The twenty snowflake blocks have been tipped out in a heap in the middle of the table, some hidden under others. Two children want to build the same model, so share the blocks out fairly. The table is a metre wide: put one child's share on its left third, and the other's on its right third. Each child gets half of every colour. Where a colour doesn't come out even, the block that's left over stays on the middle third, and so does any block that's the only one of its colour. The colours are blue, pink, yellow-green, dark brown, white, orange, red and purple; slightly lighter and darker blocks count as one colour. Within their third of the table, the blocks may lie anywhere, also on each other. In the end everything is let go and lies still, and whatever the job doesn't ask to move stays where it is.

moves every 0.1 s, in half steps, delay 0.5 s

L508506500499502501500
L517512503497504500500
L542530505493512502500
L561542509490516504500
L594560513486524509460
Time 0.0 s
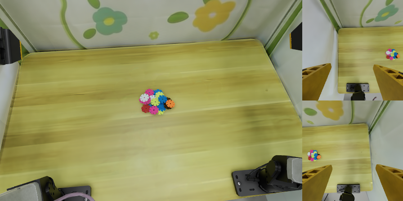C563 R600584331495589545600502509094 L424580316497588548600499508094

L611572515485526510460
L632590517478530512470
L643606522473532513487
L656620526469536515494
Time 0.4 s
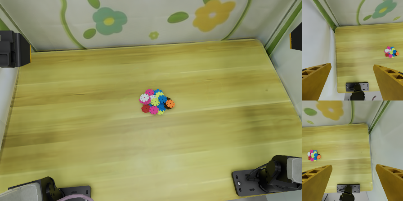C563 R600584331495589545600502509094 L431585317501590543600498500094

L662624526471536516500
L659620526472536515500
L656612526473536513500
L643590533480534509500
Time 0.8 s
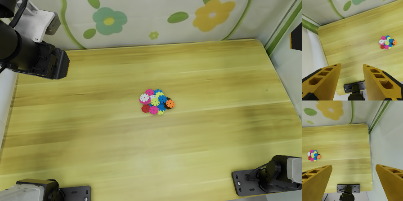C563 R600584331495589545600502509094 L452596319505594534598502480045

L638576536487532504500
L612562531492526500500
L592556523491524497500
L562542516496518496500
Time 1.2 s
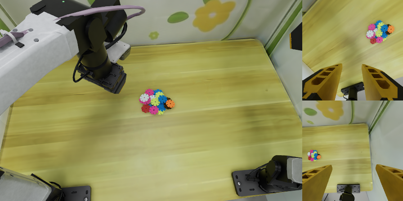C563 R600584331495589545600502509094 L483622321501600508588503452042

L543532514497514494500
L528522511500508494500
L524516512501506493500
L520512508501506493500
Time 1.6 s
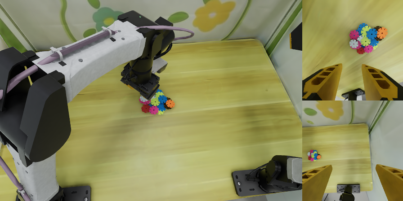C563 R600584331495589545600502509094 L501636325496600499580503440042

L517510505500506494500
L514508503499506496500
L513508501499504496500
L513508501
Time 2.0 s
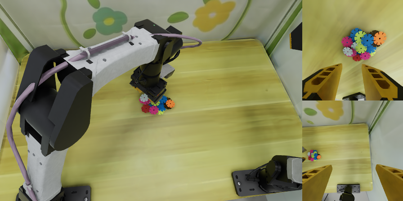C563 R600584331495589545600502509094 L505642326496600498578502437042

L513506501
L511506500
L508506500
L507504498
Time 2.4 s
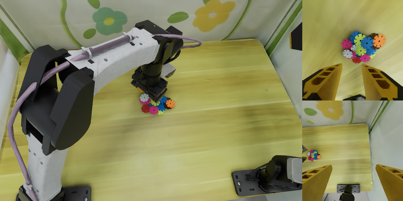C563 R600584331495589545600502509094 L505642327496600498577502437042

L504500501
hold
hold
hold
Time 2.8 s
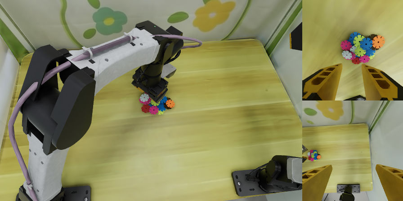C563 R600584331495589545600502509094 L506643327498600498577501436042

hold
L493490510504502496500
L486484520507504493500
L482486516506518489500
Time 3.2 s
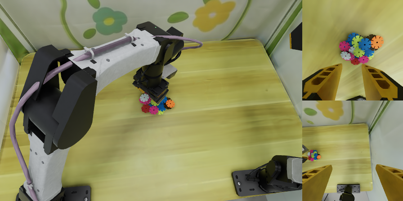C563 R600584331495589545600502509094 L507643327498600498576500435042

L473486510504530484500
L468486505505544480500
L470478505508556474500
L475476503508560472500
L476480499507562473500
L479488496505552477500
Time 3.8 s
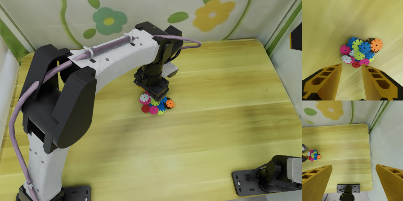C563 R600584331495589545600502509094 L506645329503600499571498430042

L486490495505544480500
L490494493503528486500
L491496494501518490500
L491506494500508494500
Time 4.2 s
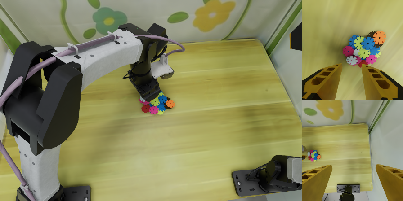C563 R600584331495589545600502509094 L503646331515599499549492413042

L491518494
L490528493
L490534493
L496532485493500502500
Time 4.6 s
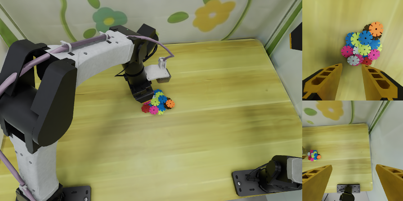C563 R600584331495589545600502509094 L502648331521598496532489406042

L500528475492502503500
L498520476493502502500
L498514482
L496510485
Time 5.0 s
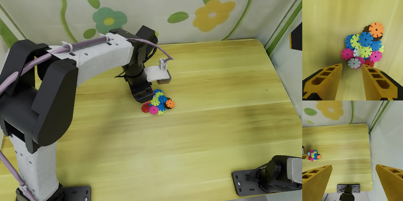C563 R600584331495589545600502509094 L503650332523597498530491405042

L496510485
L496510485
L496510485
L497506489
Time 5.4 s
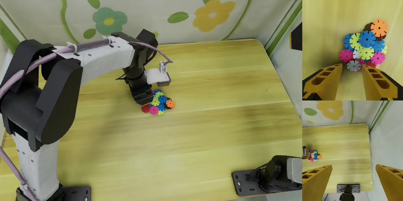C563 R600584331495589545600502509094 L503652331522597497530490405042

L498502493
L499500496
hold
hold
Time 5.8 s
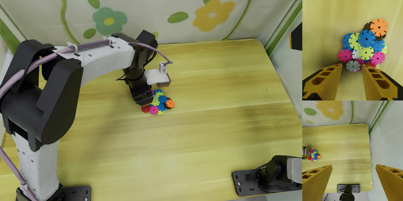C563 R600584331495589545600502509094 L502653330522597496530489405042

hold
hold
hold
R492506500499498499460 L500498500500500500483
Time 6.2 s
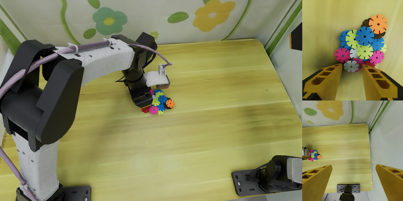C563 R600584331495589545600502509094 L502654329522597495530488405042

R483510500497494500460 L500498500500500500483
R459528499491488497473 L503482506504500499492
R435542498489480494491 L506466508506500497494
R402562497483472492495 L504452510506500497494
R388574497480468489500 L504438513507500496494
R366592498474462489500 L485426527510492498504
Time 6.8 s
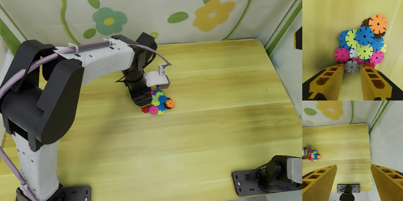C563 R599585331494589545600502509055 L502654329522597495530488405031

R353602496472460486500 L465420539513486498500
R340610495470456485500 L434434536511476503500
R336612494470454485500 L404454532507468507500
R342608494472454486500 L374474526504460513500
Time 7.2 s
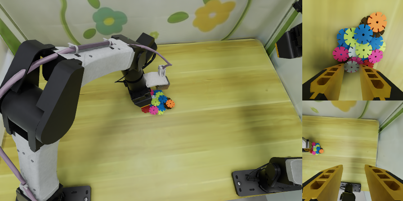C563 R584594330489593535596501528046 L501653328520598492530486406031

R343600498474454489500 L353492516499454518500
R352576506482460496500 L333496519499448521500
R361564508484462499500 L321494524499444524500
R390554504487468502500 L315490524500442525500
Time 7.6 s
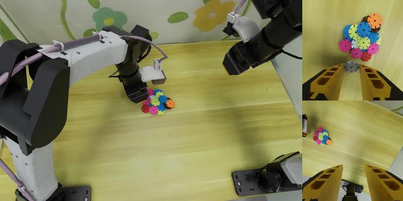C563 R557612328489599512584502554046 L495646331522598495537488408031

R412548501489472503500 L316488522500444525500
R443534501493482504500 L335486518500450525500
R460524501497488506500 L350486516500456523500
R473516502502492507500 L384486516500466520500
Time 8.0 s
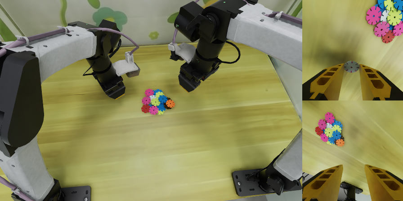C563 R535630328498600494570505571046 L471648333515599496559488421031

R477512503502494507500 L407486518502472518500
R483512497500494506500 L441486518503482514500
R487514493497494503500 L461492515500488511500
R490512493499494501500 L472494512500492508500
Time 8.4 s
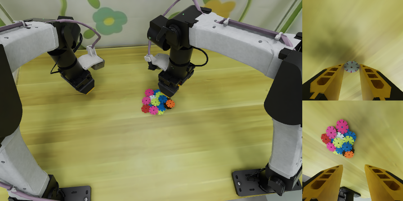C563 R527639327501599488563509577046 L445648336507600497580493440031

R491512492497494500500 L475494512500492508500
R491512492 L476494510500492508500
R491512492 L476494510500492508500
R491510492 L480496509500494506500
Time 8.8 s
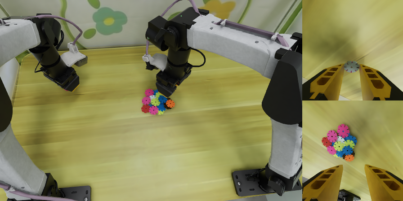C563 R525639329498599490563509577046 L437647337503600498585496447031

R493508493 L487498504
R494504494 L493500502
R497502497
hold
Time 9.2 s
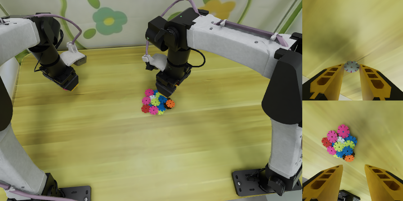C563 R525640329499599490562509578046 L435647338502600498586498449031

hold
hold
hold
R497506500
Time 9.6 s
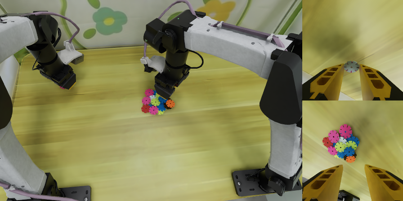C563 R524641328499599489561510579046 L433647338500600498587499450031

R493510499501502501500 L501502501
R487520493 L501508501
R486528489503502500500 L503512500
R486534489 L501518499
R489534489 L501522499
R496532496 L501530496
R500528500 L501534490
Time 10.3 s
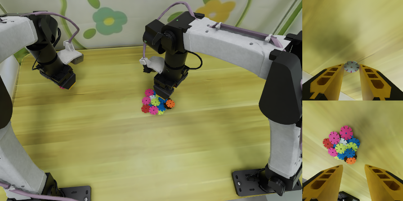C563 R523642328497599490560510580046 L433647338500600498587499450031

R501522501 L503534486
R501520501 L503534483
R501514501 L503528486
R503510500 L504524484
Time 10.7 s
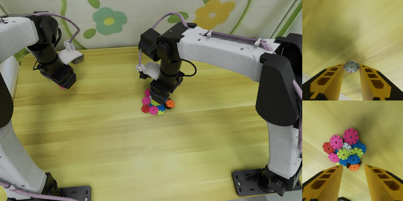C563 R520648326497599490559510580046 L433648340500600499587500450031

R503504500 L503520486
L503518486
L503518486
L503518486
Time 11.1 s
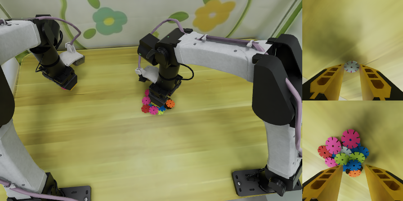C563 R520652326497599490559510580046 L433651340500600499587500450031

L501512487
L501506493
hold
hold
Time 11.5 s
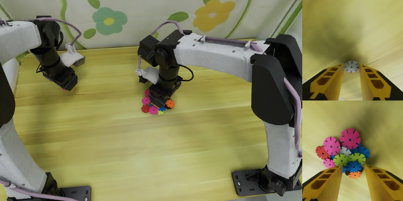C563 R520653326497599490560510580046 L433652339500600499587500450031

hold
hold
R501500501500500500480 L500498500501500501514
R500500500500500500480 L500498500501500501510
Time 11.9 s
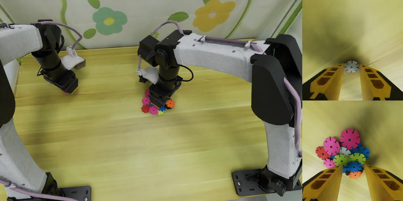C563 R520653326497599490561509579046 L433654338500600497587499450031

R497486503501500501491 L501488501500500500505
R494472506503500503495 L501478501
R496458507504500504495 L504460504
R493444510506500506495 L506442508
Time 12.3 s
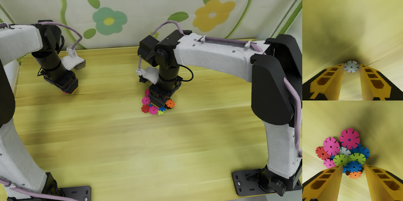C563 R520653326497599490561509579036 L433654338500600497587499450036

R513438524506508506505 L531422517509508503500
R530434535507514507500 L557410522511516503500
R556438543510522507500 L604410520511528503500
R576440554514530508500 L637414519514538503500
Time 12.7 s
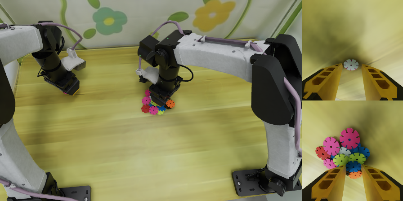C563 R520653325498599489561510579032 L433654336500600494587497451042

R608456552513536504500 L674432510511546503500
R624472551510542501500 L694444504509550503500
R648480555508548500500 L705454504509552503500
R659480560511552500500 L709474503504552504500
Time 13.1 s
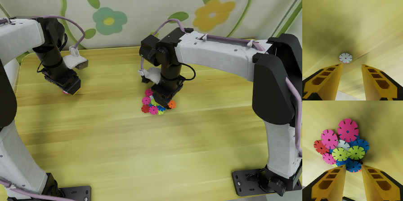C563 R524650326500599488564510576032 L440646335499600491583496445042

R664476564513552498500 L692492497499548507500
R661472564514552497500 L678498498500546506500
R646474559514546497500 L641500501501536504500
R635474553513542498500 L615504503503530503500
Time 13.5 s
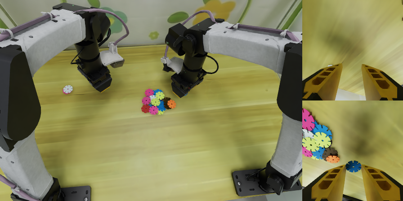C563 R543649333498599489579508560032 L472638335496600495562499422042

R609474542513532498500 L572510503504520501500
R587474537513526498500 L542516505503512500500
R554474530510516498500 L517514505503508500500
R533474524510510498500 L513512507504506499500
